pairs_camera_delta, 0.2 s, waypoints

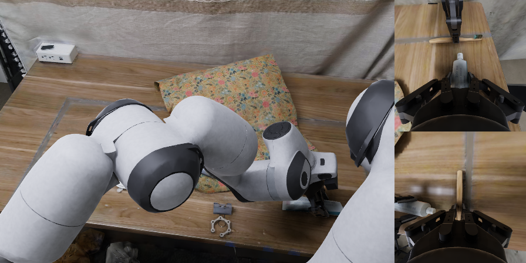R 490 220 1046, -12 64 76, 98 17 0, 13. L 354 206 1053, 52 64 56, -21 74 -64, 42. Camera 953, 0 -66 -75

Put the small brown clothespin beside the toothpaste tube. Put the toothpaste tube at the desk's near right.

R: position x=+0 y=+0 z=+0 rotation rx=+0.0 ry=-0.1 rz=+0.0 grip=-9 | L: position x=-1 y=-1 z=+0 grip=-34
